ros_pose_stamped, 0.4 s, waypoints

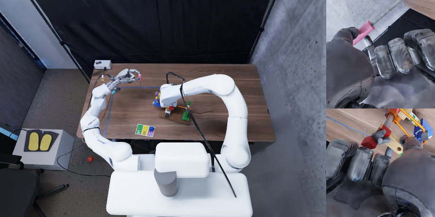R 525 39 247, 2 -4 -100, -92 38 -3, 20, tips -50 -151 237, -47 -179 238, -25 -147 137, -3 -149 133, 15 -155 126. L 600 214 362, -32 -95 -8, 94 -30 -14, 13, tips -67 156 224, -69 178 226, -35 153 129, -16 156 127, 5 164 120. Camera -160 41 1321, 48 2 -88, -1 -100 -2
right_pose: {position: {x: 0.5248, y: 0.0385, z: 0.2475}, orientation: {x: 0.555, y: -0.832, z: 0.021, w: 0.001}}
right_gripper: {position: 0.0197}
right_thumb: {thumb_x: -0.0495, thumb_y: -0.1506, thumb_z: 0.2371}
right_index: {index_x: -0.0467, index_y: -0.1785, index_z: 0.2375}
right_middle: {middle_x: -0.0246, middle_y: -0.1466, middle_z: 0.1366}
right_ring: {ring_x: -0.0032, ring_y: -0.1486, ring_z: 0.1334}
right_little: {little_x: 0.0150, little_y: -0.1546, little_z: 0.1259}
left_pose: {position: {x: 0.6004, y: 0.2141, z: 0.3618}, orientation: {x: 0.565, y: 0.470, z: -0.577, w: 0.356}}
left_gripper: {position: 0.0131}
left_thumb: {thumb_x: -0.0671, thumb_y: 0.1555, thumb_z: 0.2240}
left_index: {index_x: -0.0686, index_y: 0.1785, index_z: 0.2257}
left_middle: {middle_x: -0.0345, middle_y: 0.1529, middle_z: 0.1286}
left_ring: {ring_x: -0.0157, ring_y: 0.1558, ring_z: 0.1267}
left_little: {little_x: 0.0052, little_y: 0.1639, little_z: 0.1197}

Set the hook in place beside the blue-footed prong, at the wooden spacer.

right_pose: {position: {x: 0.5242, y: 0.0375, z: 0.2455}, orientation: {x: 0.540, y: -0.841, z: 0.023, w: 0.008}}
right_gripper: {position: 0.0000}
right_thumb: {thumb_x: -0.0495, thumb_y: -0.1505, thumb_z: 0.2371}
left_pose: {position: {x: 0.5937, y: 0.2057, z: 0.3767}, orientation: {x: 0.553, y: 0.451, z: -0.595, w: 0.369}}
left_gripper: {position: 0.0000}
left_ring: {ring_x: -0.0157, ring_y: 0.1556, ring_z: 0.1269}
